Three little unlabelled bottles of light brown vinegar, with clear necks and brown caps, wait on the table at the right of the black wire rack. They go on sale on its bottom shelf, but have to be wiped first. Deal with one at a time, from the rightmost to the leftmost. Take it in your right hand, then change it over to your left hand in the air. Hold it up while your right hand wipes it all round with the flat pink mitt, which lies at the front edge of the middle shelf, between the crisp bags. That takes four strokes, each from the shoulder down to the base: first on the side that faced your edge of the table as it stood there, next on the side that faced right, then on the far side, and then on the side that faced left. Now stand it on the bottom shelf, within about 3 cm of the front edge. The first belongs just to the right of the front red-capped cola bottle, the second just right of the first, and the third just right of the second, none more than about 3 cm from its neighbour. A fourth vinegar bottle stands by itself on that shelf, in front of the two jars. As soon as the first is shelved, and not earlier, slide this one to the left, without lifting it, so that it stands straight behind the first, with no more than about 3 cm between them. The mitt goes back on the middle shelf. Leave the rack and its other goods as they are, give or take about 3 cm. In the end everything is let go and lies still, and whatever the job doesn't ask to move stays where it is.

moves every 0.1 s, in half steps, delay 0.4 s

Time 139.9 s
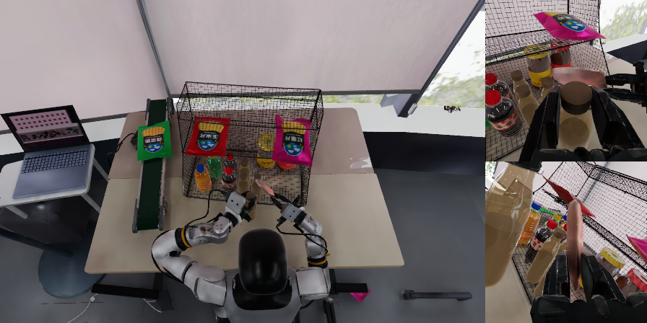C556 R517725374424504565557454568010e558756303 L506718366553526581583499445026e434720321

R501514488485494509490 L516502503
R501514488487494509490 L516500501
R498512492490496505490 L510498501
R496510494494496502490 L504498502
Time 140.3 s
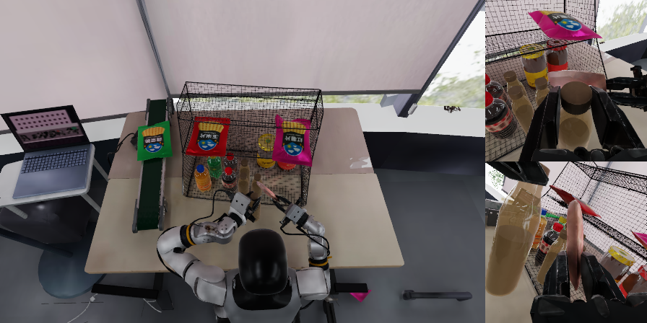C556 R518726372421503562556462573010e557756301 L508718367553527581584499446026e436721325

R496510496 L504498500
R496508496 L504498500
R496508496 L504498500
R496508496 L504498500
